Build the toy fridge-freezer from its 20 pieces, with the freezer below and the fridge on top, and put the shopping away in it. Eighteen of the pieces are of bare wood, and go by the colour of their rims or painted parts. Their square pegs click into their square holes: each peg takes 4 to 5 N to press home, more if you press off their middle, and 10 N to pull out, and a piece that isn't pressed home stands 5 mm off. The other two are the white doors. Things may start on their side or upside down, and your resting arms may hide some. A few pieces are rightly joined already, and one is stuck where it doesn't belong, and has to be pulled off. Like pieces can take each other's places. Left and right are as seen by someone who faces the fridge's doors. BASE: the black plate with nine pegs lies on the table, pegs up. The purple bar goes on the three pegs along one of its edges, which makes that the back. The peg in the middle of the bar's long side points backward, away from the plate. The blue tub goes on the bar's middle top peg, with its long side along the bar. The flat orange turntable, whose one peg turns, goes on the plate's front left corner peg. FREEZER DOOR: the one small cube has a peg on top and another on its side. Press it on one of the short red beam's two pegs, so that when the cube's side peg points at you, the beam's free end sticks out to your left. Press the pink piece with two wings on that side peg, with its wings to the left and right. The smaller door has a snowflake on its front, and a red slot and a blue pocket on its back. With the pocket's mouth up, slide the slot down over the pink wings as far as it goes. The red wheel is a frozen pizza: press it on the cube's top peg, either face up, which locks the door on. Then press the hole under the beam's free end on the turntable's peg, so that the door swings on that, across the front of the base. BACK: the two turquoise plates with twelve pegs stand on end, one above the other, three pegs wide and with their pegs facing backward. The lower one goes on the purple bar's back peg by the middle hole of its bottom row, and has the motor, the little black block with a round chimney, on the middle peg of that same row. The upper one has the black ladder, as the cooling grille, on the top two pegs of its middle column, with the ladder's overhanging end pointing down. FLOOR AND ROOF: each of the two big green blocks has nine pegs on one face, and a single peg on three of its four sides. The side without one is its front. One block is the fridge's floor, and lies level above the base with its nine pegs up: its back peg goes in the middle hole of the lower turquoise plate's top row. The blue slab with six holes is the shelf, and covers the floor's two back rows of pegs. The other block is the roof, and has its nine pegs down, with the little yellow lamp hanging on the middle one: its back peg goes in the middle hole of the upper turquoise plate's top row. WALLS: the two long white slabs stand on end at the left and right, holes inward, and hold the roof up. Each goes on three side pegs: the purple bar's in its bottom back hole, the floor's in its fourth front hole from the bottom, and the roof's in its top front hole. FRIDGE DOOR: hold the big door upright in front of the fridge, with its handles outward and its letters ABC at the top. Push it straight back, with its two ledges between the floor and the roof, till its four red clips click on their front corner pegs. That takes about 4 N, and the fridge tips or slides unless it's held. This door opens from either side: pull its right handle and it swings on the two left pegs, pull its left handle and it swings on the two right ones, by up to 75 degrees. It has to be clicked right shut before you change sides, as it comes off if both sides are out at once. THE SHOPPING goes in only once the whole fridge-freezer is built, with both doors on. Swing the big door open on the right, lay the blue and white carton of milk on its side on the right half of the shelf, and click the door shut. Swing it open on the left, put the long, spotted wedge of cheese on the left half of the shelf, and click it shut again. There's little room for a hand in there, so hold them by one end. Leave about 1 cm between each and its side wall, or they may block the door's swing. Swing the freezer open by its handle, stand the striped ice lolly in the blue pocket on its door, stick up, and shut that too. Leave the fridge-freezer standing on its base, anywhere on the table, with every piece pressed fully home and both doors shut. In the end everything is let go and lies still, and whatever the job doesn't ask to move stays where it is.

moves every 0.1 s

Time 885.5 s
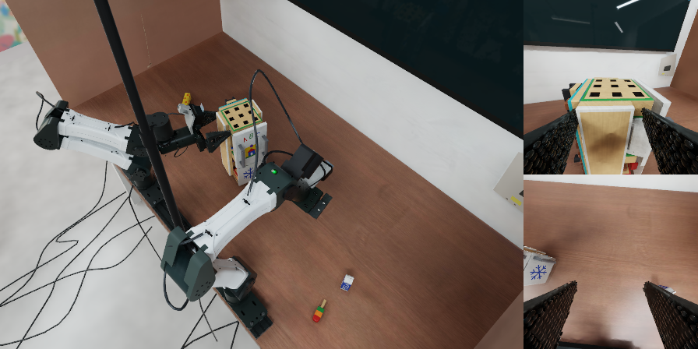C554 R534711387540582541572499430089 L471703446591497541541499409083

L500506501
L500505501
L500505501
L500505500
L500505500
L500505500
L500504501
L500504501
L500504501
R495501508503493499492 L491494497500500500500
R489501516506485498492 L482484493499501498500
R485503520509480498487 L476475492499500496500
